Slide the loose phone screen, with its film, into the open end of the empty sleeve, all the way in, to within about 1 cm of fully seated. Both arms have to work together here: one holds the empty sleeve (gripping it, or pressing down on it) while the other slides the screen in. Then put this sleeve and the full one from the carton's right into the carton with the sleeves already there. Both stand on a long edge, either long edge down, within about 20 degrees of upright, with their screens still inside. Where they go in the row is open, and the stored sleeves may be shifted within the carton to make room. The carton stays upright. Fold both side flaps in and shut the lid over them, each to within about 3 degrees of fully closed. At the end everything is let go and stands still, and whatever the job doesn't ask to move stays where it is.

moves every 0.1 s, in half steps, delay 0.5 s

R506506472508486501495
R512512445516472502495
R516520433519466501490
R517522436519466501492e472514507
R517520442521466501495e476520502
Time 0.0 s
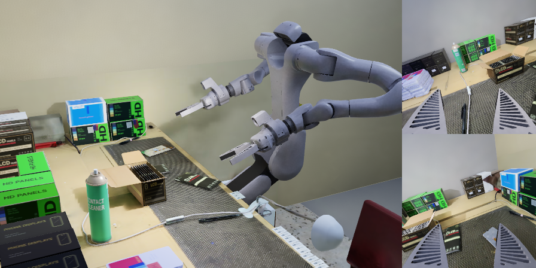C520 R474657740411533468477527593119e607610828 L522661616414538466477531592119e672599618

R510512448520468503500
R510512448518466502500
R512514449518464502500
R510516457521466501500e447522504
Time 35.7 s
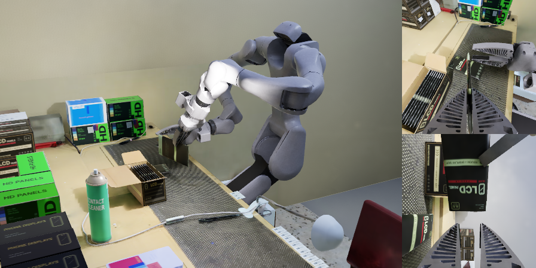C520 R456672692417501444500400498044e536636813 L476665667459583539571502570008e576583585

R508512501474514471526 L497484484524500526500
R508512501474514473515e542536485 L495482483524502526500
R508512501472514473505e550538486 L495482485524502526500
R516528502473512469500 L495484485524502526500
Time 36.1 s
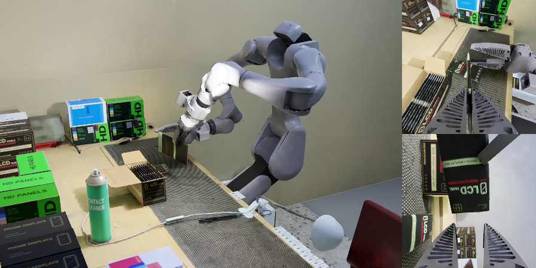C520 R455671693416502446495400504070e537637813 L475663668456578544572502569008e580584584

R515524499472512471500 L494486483524500526500
R509516499472514473500 L494488483526500527500
R509514499472514471500e558540470 L493490485526502527500
R509514499472514471500e564540466 L477496470504506508500
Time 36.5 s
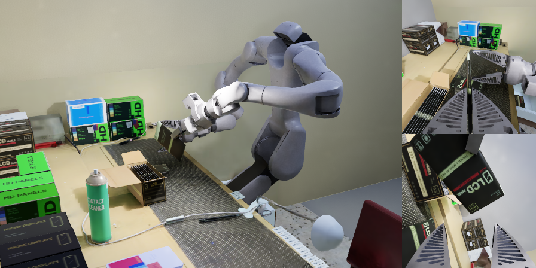C520 R453670694411507454480405524104e542642810 L473657667443559558573504568008e597585582

R515526499473514469500 L460500458481510489500e472510500
R514524497474514471500 L445494448470512483500e453508500
R510518497474514473500 L452518450472512477500
R507512498483508483500 L465506468483506487500
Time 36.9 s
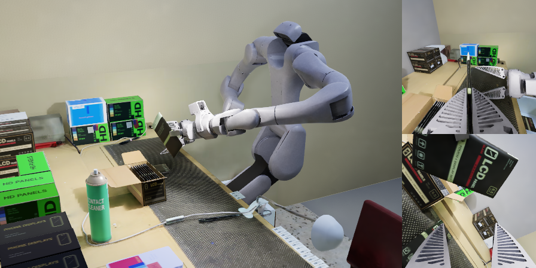C520 R453672695409516461466417544105e550648806 L472653665435535567573506568008e602588582

R506512500483508483500e543520465 L455490466484506490500
R504512500479512477500e550526450 L453502453476510485500
R510512497484510481500 L457492465483506489500
R508514495484508481500 L456486469483508489500
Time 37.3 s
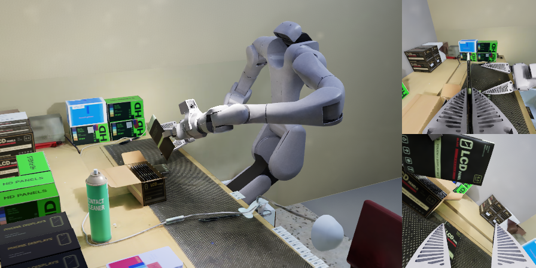C520 R454675695410527466457435562105e560655800 L465653657443547568579508561008e596591583

R504514500479512477500 L453500455474510484500
R505510498485508484500 L456486469482506491500
R508512496484508481500 L455486473486506493500
R504514500477512476500 L455508456481508487500
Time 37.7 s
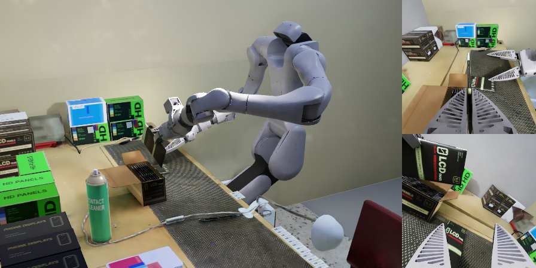C520 R453676696411533469455449573105e567659793 L458655649453561564583508555008e582590584

R506514496472514473500 L446512461487506495500
R508516495472514473500 L449520471
R506518496472514473500 L475522480
R507522494472514471500 L492508493
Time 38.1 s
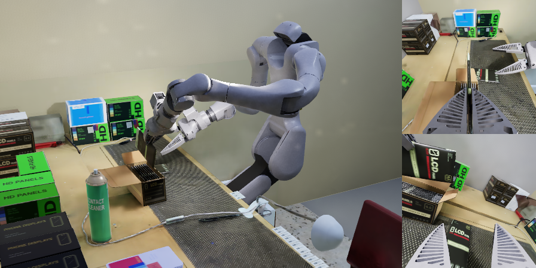C520 R453677697413540470455464582105e572662784 L451655643462573557587507549008e568586588

R507546494484508481500 Le494480504
R507560492494502493500e513498528 L500502496e495476502
R505558498e509496546 L490486492
R506550496 L493490495
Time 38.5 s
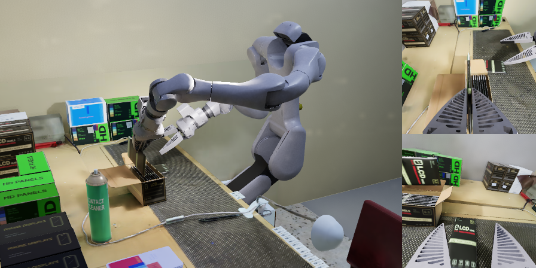C520 R453680698418550471460487591105e577664773 L443659636467578553589507545008e556583595

R507542494 L501506496
R507536494 L501504498
R507528494 Le497480503
R507524494 L497496501e497480503
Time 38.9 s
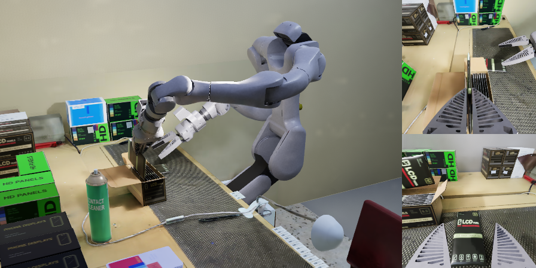C520 R453688698422555470464500593105e581663768 L442660636467578553589506545008e555581596

R507520494 L494486498
R505516493
R505514493 L504506501
R505514493 L502506501
